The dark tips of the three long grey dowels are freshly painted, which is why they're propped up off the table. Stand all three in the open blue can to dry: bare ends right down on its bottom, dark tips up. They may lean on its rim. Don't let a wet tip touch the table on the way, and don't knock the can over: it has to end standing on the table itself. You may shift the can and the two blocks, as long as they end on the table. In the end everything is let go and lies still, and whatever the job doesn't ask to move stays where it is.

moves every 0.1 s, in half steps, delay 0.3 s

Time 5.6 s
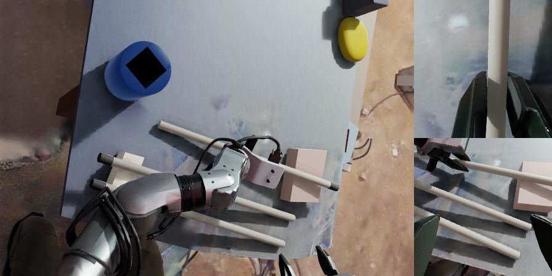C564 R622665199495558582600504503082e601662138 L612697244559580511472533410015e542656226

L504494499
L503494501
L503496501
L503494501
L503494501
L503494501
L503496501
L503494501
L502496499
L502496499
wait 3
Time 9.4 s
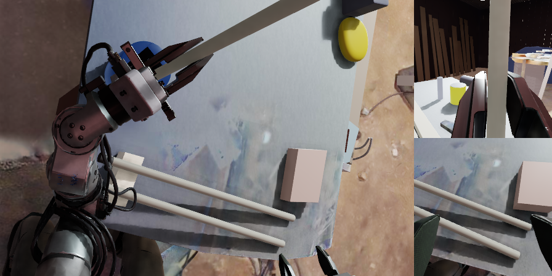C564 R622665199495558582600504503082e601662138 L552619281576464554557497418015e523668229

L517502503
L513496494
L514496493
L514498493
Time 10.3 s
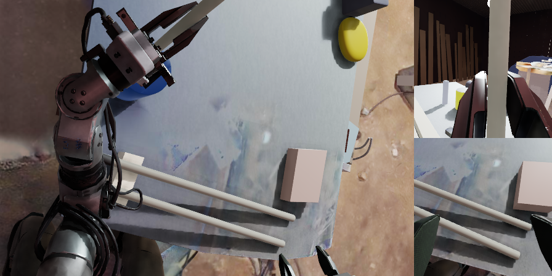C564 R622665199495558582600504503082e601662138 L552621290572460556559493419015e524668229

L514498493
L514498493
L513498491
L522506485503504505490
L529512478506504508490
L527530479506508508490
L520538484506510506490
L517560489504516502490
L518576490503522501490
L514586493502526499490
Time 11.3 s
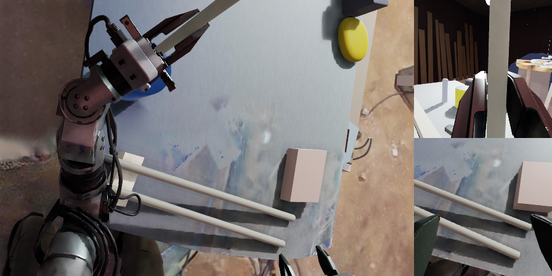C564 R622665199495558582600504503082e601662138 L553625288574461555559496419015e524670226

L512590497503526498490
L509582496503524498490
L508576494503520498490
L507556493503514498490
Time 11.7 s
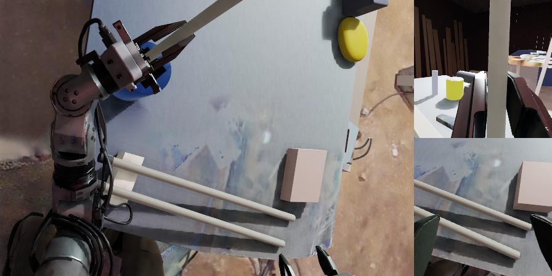C564 R622665199495558582600504503082e601662138 L555640288580461546549496413015e522674223

L504544492502510499490
L504522492502506499490
L503510493
L504502495
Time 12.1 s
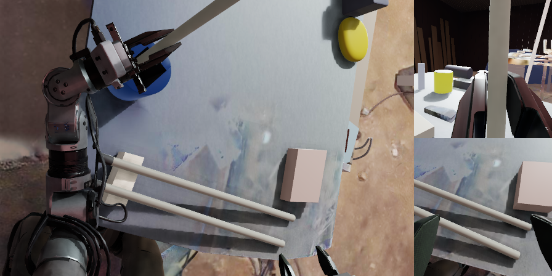C564 R622665199495558582600504503082e601662138 L555650288583460540542496409015e520674223

L506500494
L506500494
L504498492
L504498492
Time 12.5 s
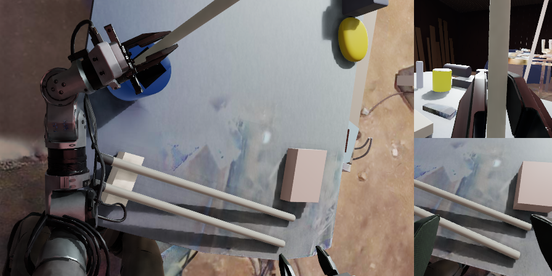C564 R622665199495558582600504503082e601662138 L555652288583460539541496409015e520674223

L504498492
L506500494
L506500494
L506500494
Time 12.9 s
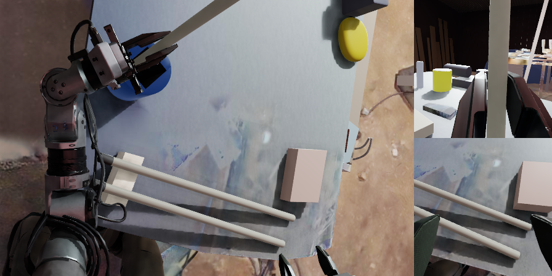C564 R622665199495558582600504503082e601662138 L555652288583460539541496409015e520674223

L506500494
L506498494
L506500494
L506500494
R492500513499494498466 L506502494501502502532
R483500526501488497466 L504502495501502502532
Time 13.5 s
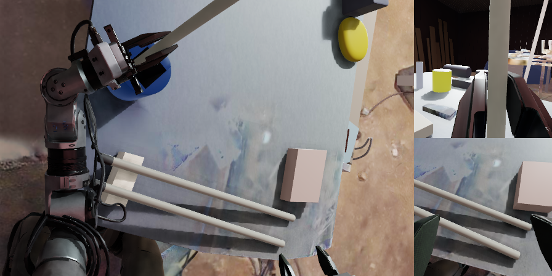C564 R622665199495558582600504503082e601662138 L555652288583460539541496409015e520674223

R471502539497474492478 L504502495501504502525
R466504542492464488495e529476507 L504500495501504502506
R458508548490452482500e538464506 L493500490499502503500
R450512551489446483500 L482500483498500504500
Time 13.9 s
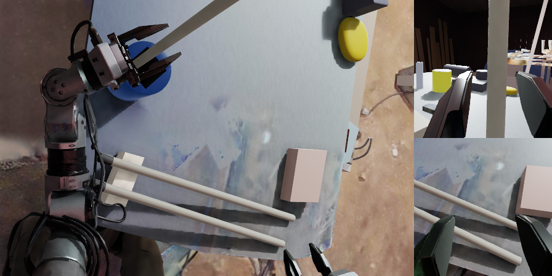C564 R620665202491557581600502509049e604661140 L555652288583460539541496409045e520675223

R449518549490444482500 L452500472497498507500
R448522545489444481500 L432498464497496509500
R451528538487444480500 L408496453495494511537
R456530535485444478500e538454532 L394494446493492512537
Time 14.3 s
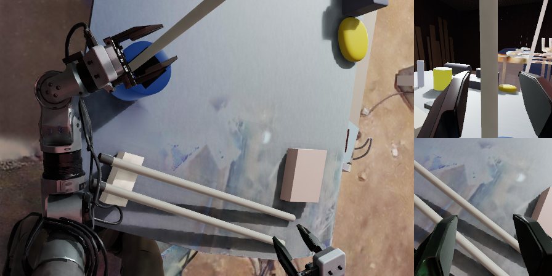C564 R613666210475565572592492539049e610656143 L551653286584463540542496409045e517676220

R462536530484446477500e537452533 L389492442493492514524
R462540526485446478500 L388492441493492514505
R464542522485446481500 L402494448493494512500
R471548515483448478500 L414496454494496509500
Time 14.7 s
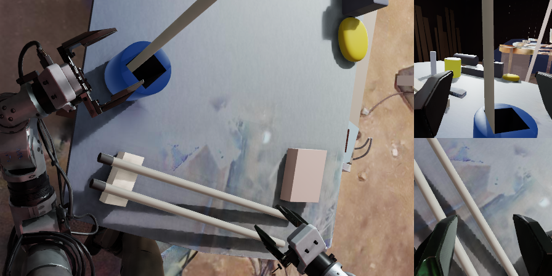C564 R606670215464573558575486565049e616651148 L536653280584470546547496412078e509680215

R483548507483454478500 L440498468496498505500
R491548501484462480500 L458500477495498503500
R498540497487476485500 L479502487e473496482
R503534498492486488500e505486514 L490502492e474496483
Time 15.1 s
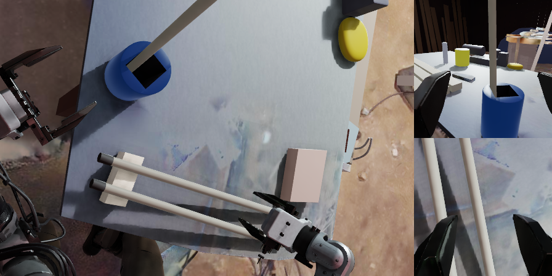C564 R600677219458582539548484586049e621645156 L519652272583478551551497414081e499680209

R506520498496494493500e503486505 L498502497
R504506502 L502504496
R499496506 L501506497
R500492507 L501506497
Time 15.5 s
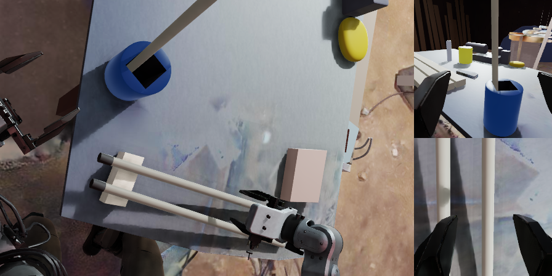C564 R600685218461589525533488594049e622643161 L515652270583479552552497415081e494680207

R502490506 L501506497
R502492506 L501506497
R502492506 L501506497
R502492506 L501506497
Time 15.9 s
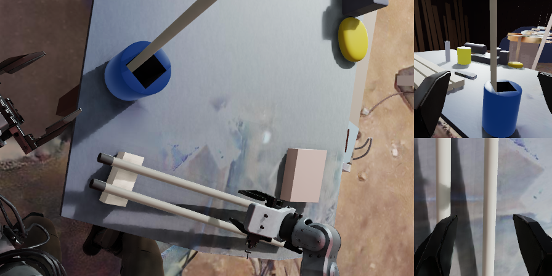C564 R599685218460589524533489594049e622643161 L515652270583479551552497415081e494680207

R502492506 L499504498
R502492506
R502492506
R502492506
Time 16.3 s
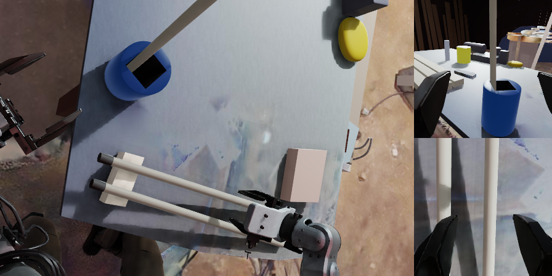C564 R599685218460589524533489594049e622643161 L515652269583479551552496414081e494680207

R502492506
R502494506
R502496503
R501496502
hold
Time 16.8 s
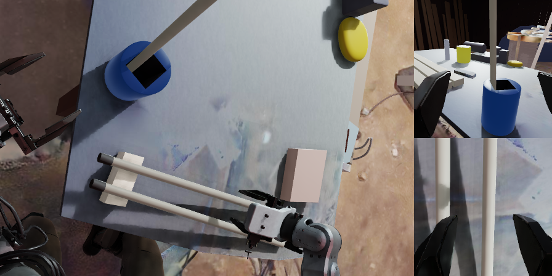C564 R599685218460588525533488594049e622643161 L515652269583480551552496414081e494680206

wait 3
R494514506
R488530511
R480548516
R480560516501502497500
R480558513
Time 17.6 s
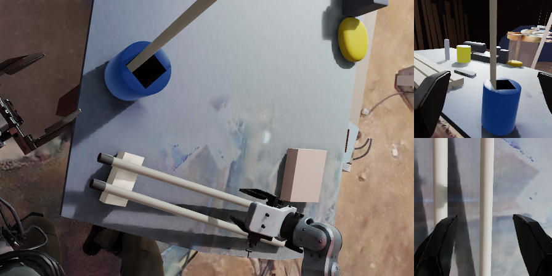C564 R599685219460588526533488594049e622643162 L515652269583480551552496415081e494680206

R485550510
R490534509498500497460
R493524507499500498460
R497514502499500498464
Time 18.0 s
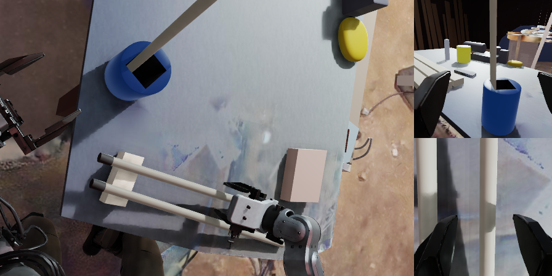C564 R595693222460588527534487593049e621649164 L515652269583480551552496415081e494680206

R498508501499500498483
R498506501499500498486
R499508498499500498486
R499508498499500498486
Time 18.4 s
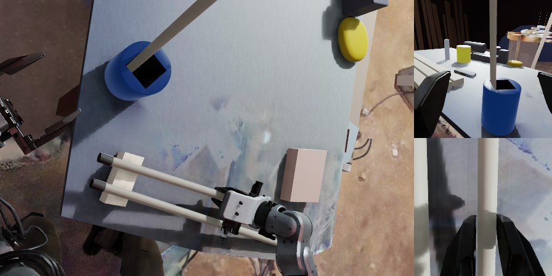C564 R594696223460588526534487593015e620651166 L515652269583480551552496414081e494680206

R499506498
R499506498
R499506498
R499506498
R499506498
R499506498
R499506498
R499506498
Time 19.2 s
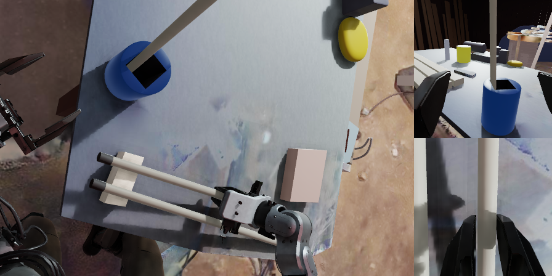C564 R593696223461588526533487593015e620651166 L515652269583480551552496414081e494680206

R499506498
R499506498
R499490498
R499474498
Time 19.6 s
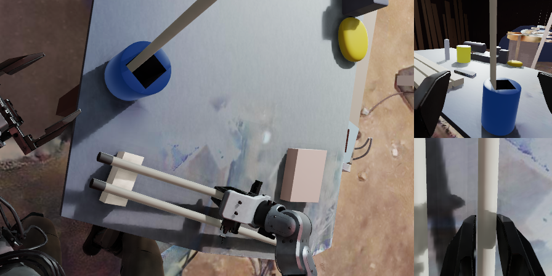C564 R593696223461588526533487593015e620651166 L515652269583480551552496414081e494680206

R492438503503500505490
R490408509507502510490
R477380523517504525490
R470366530525508536490
R459362540530510545490
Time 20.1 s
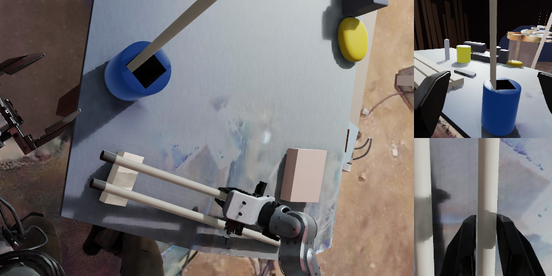C564 R594689223461588527535487593015e621649167 L515652269583480551552496414081e494680206

R456360546533512545490
R449366553531512546490
R448374555530512548490
R442384561528512549490
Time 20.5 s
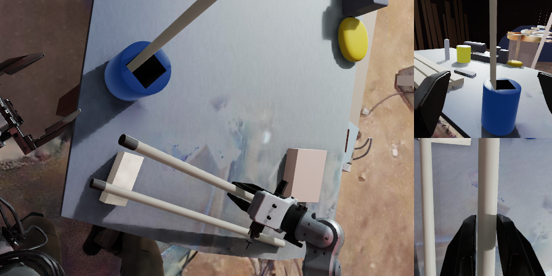C564 R588667230445572543544482588015e621647170 L515652269583480551552496414081e494680206

R443390562527514547490
R440396569527514547490
R440402572527514547490
R438408576527514547490
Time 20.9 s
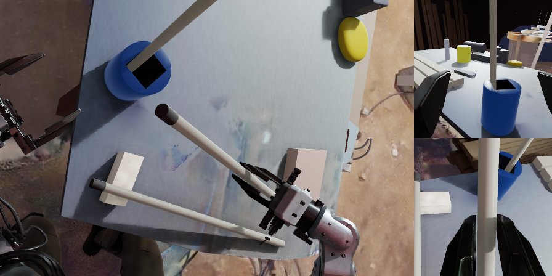C564 R577646241432545558556479581015e618649182 L515652269583480551552496414081e494680206

R437410579527514544490
R433414584529514543490
R432418589531516542490
R426426594531516542490
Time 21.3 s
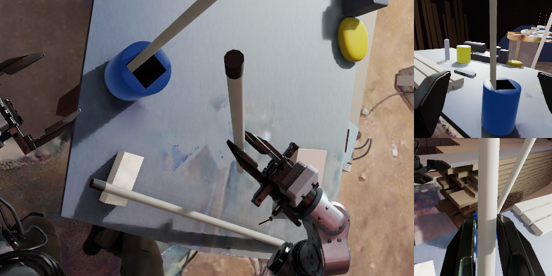C564 R565629254428514569567485573015e608653197 L515652269583480551552496414081e494680206

R421432594532516541490
R424452587527512530490
R428468580523510520490
R445488554516504509490
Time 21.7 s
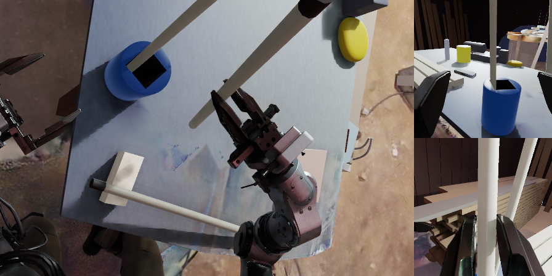C564 R554618269434487574575493565015e595655206 L515652269583480551552496414081e494680206

R456502535511500502490
R473498511509498499490
R476488497509496499490
R479482490509496499490
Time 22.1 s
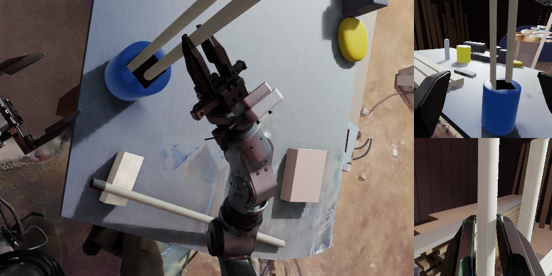C564 R545615282442472577580498560015e583655211 L515652269583480551552496414081e494680206

R479482487508496497490
R481484489508496497490
R481484489506496498490
R482482488506496498490
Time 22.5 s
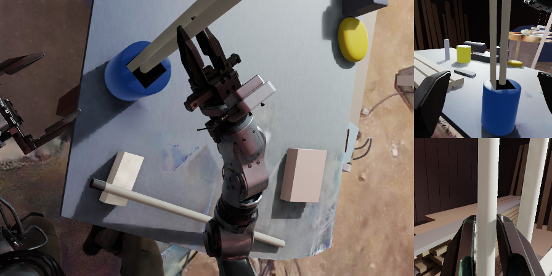C564 R544617284443472577581498559015e582655211 L515652269583480551552496414081e494680206

R482482488506494498490
R481482486508494497490
R482482488508494497490
R483482490508496497490
